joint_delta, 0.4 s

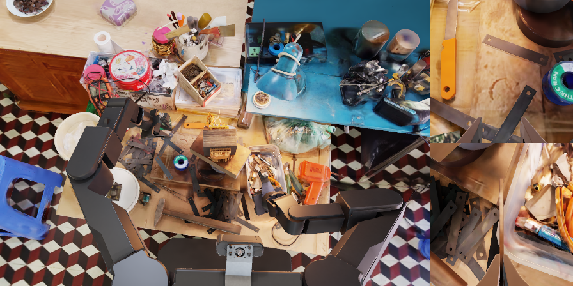R joints -51 40 93 -137 -80 -72 34, 292 -92 127, 35 34 -87, 38 -91 -20, 2. L joints 69 -33 -80 41 4 -76 29, 522 230 115, -7 -68 -73, -100 9 1, 29. Camera 49 50 1267, 35 0 -93, 3 -100 1

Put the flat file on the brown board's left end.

R467523577460545539500498 L461407502668632531403501
